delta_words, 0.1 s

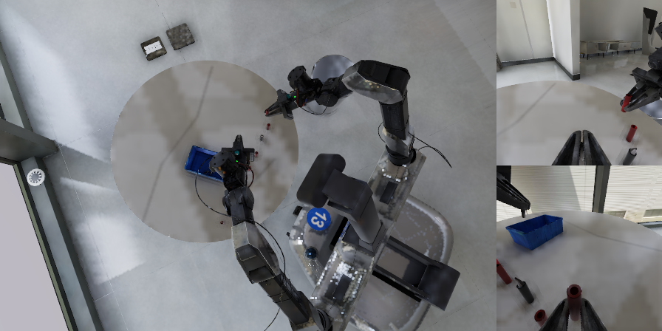R 75 1008 388, -79 58 -19, -24 0 97, 10. L -29 948 274, 3 49 87, 100 -1 -3, 3. Camera 1508, 0 98 19, 100 0 0

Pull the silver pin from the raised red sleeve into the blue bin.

R right 6 down 8 away 7 cw 2 tipright 1 close 10 L left 24 down 8 near 20 tipnear 4 ccw 2 tipleft 1 close 3
